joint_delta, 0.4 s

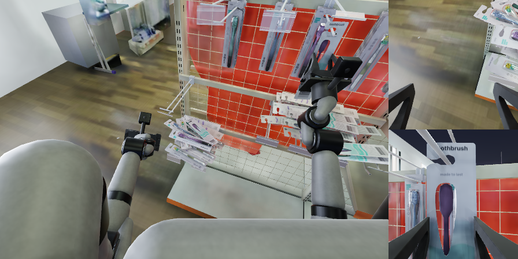R joints 15 6 12 -128 6 -5 -2, 578 -293 1058, 87 -13 47, -15 -99 0, 45. L joints 5 14 -1 -98 0 41 0, 598 272 695, 75 12 -66, -3 -98 -21, 89. Torso joints 707. Base. Camera 62 60 1305, 69 0 -72, 1 -100 0

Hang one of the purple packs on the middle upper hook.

R418472514619487463492496 B500500500
